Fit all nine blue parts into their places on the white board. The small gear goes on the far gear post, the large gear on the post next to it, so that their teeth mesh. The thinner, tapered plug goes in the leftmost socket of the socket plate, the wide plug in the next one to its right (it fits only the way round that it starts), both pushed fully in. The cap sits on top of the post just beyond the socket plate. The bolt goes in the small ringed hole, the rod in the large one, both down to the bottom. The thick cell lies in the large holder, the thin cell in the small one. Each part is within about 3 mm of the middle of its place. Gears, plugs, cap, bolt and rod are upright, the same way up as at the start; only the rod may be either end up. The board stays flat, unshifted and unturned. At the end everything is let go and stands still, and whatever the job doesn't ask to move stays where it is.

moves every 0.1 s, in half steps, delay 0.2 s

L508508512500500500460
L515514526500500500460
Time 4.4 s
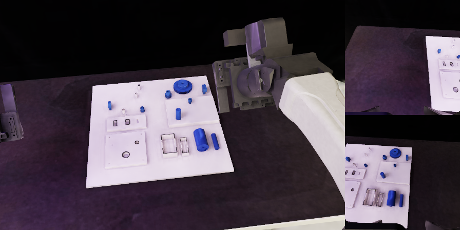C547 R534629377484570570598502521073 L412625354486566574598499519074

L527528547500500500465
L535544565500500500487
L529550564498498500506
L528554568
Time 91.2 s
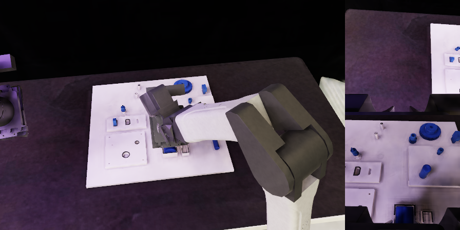C547 R495675389492572568599499513038 L414637363486577563598500522025

R498460500
R498446500
R498434500
R506420499
R513410495
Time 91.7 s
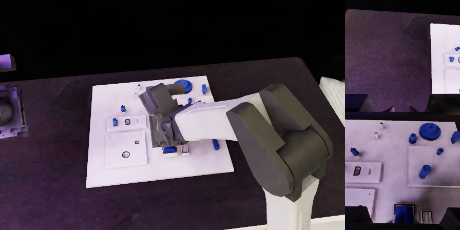C547 R495674389492573568599499513038 L414637363486577563598500522025

R543412491
R568420486505498503500
R572438487
R584466479502498498491
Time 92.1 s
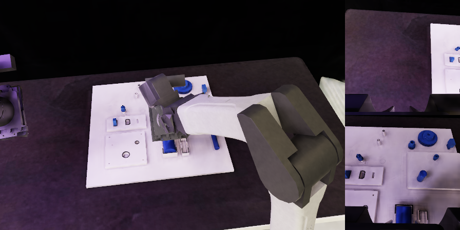C547 R497665389490572569599500513038 L414637363486577563598500522025

R583486477501496496491
R586494474500494498495
R585484484506496499505
R581474493512494503500
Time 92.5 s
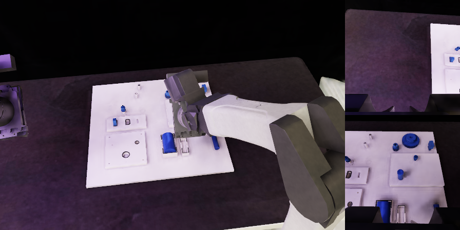C547 R512665385494573568599498511030 L414637363486577563598500522025

R564468498513494505500
R555474500513492505500
R545480500513492505500
R531484499512492503500
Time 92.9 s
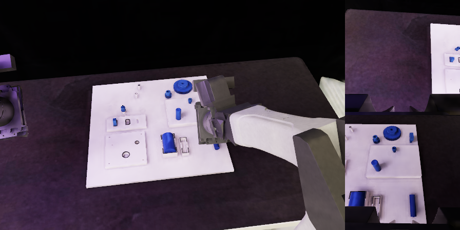C547 R525665383495572569600498510028 L414637363486577563598500522025

R516492501510492502500
R503496505510492502500
R501498506509494504500
R503500507507496504500
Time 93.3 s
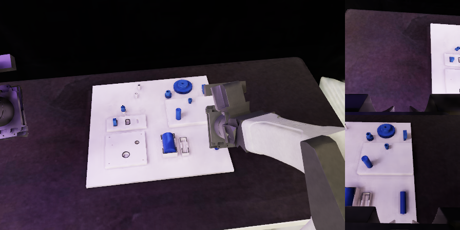C547 R529668383493571570599498512028 L414637363486577563598500522025

R503502507507498504500
R503504507506498501500
R503508505
R503512505
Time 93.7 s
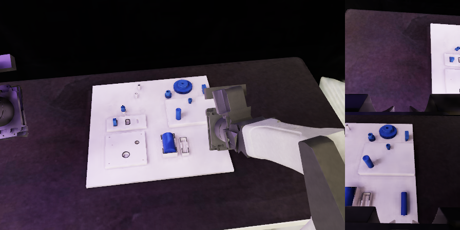C547 R529669383492569572599499512028 L414637363486577563598500522025

R503512503
R504508501
R504502501
R503498503
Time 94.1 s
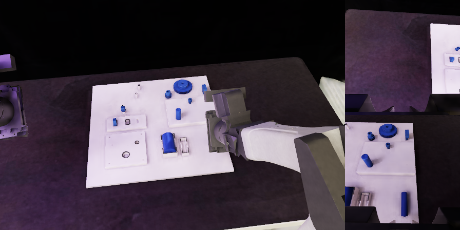C547 R529671383492569572599499512028 L414637363486577563598500522025

R503498503
R504498501
R504500499
R504500499
